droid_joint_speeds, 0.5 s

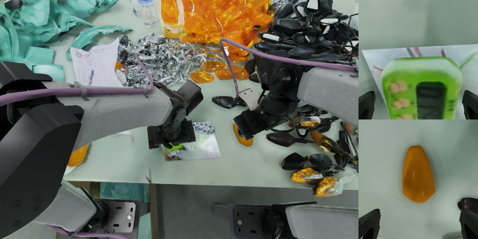R joints 7 90 54 -54 0 -19, 250 -199 75, -1 0 -100, 44 -90 0, 75. L joints -40 104 56 -42 0 -52, 221 44 19, -1 0 -100, 20 -98 0, 84. Camera 53 5 567, 41 3 -91, 4 -100 -2

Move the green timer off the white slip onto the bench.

[0.00, 0.00, 0.00, 0.00, 0.00, 0.00, 0.33, 0.00, 0.00, 0.00, 0.00, 0.00, -0.01, 0.41]
